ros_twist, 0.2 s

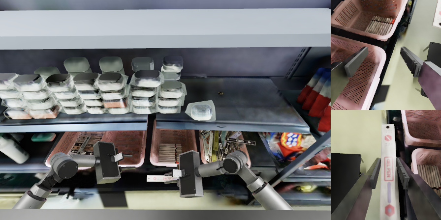R 423 -2 167, 16 66 -73, 98 -2 19, 25. L 499 166 172, 36 -61 -71, -92 -36 -15, 54. Base. Camera 141 0 871, 71 1 -70, 1 -100 0

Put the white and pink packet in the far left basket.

right_twist: {linear: {x: 0.000, y: 0.000, z: 0.000}, angular: {x: 0.00, y: 0.00, z: 0.00}}
right_gripper: {position: 0.015}
left_twist: {linear: {x: -0.292, y: -0.305, z: 0.091}, angular: {x: 0.00, y: -0.24, z: -1.29}}
left_gripper: {position: 0.054}
cmd_vel: {linear: {x: 0.000, y: 0.000}, angular: {z: 0.00}}
